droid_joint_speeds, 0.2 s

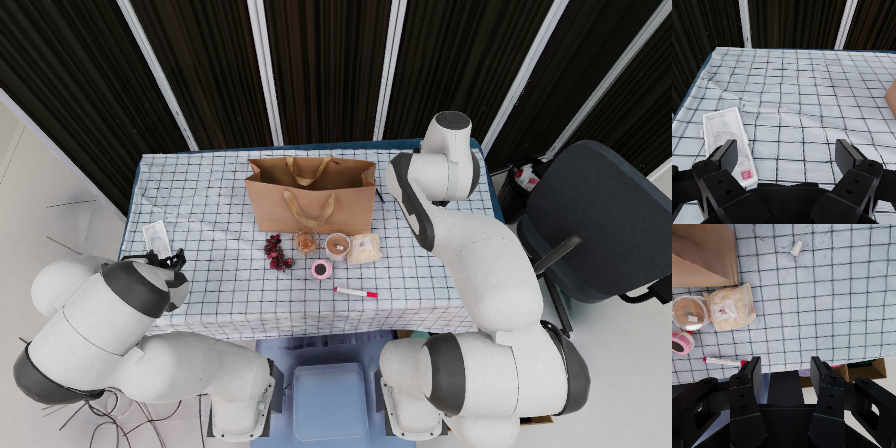R joints -1 -25 0 -139 -1 112 -43, 407 -262 338, -3 -2 -100, -6 -100 2, 45. L joints -15 -10 64 -160 -116 143 112, 362 501 151, 85 1 -53, 4 -100 4, 85. Camera -128 -19 1227, 48 -1 -88, 0 -100 0

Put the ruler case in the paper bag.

[-0.01, 0.00, 0.01, -0.01, 0.00, 0.02, -0.01, 0.47, 0.14, 0.95, -0.21, -0.02, -1.03, -1.02, -0.02, 0.00]
